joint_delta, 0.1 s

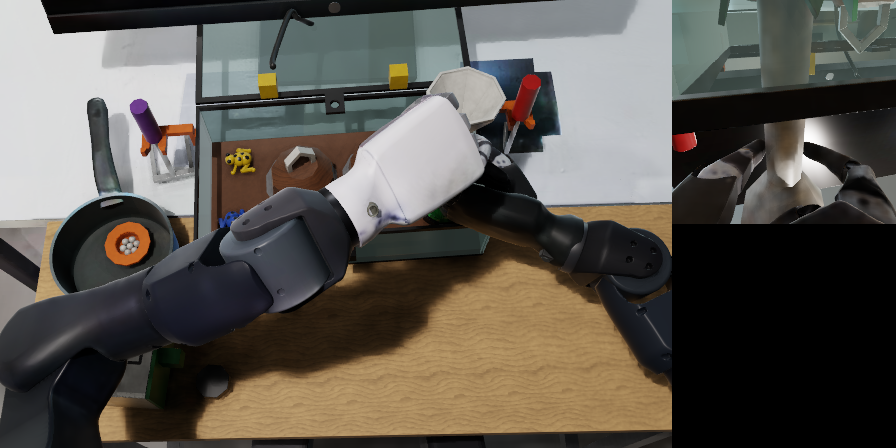R joints -38 -35 32 17 -135 6 -46, 558 -125 160, 97 24 4, -24 97 4, 26, tips 16 94 171, 16 137 186, 0 93 117, -19 97 120, -36 103 117. L joints -66 21 -47 -11 68 -5 -35, 490 -91 270, 64 -24 -73, 20 -87 46, 37, tips -4 91 164, -3 147 176, 10 97 112, 24 100 112, 41 104 109. Camera 148 -4 874, 40 2 -91, -2 -100 -4

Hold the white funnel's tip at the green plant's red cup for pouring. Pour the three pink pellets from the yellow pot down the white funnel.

R500499501497502497501474t500500500i500500500m500500500 L457463506597449504521463t500500500i500501500
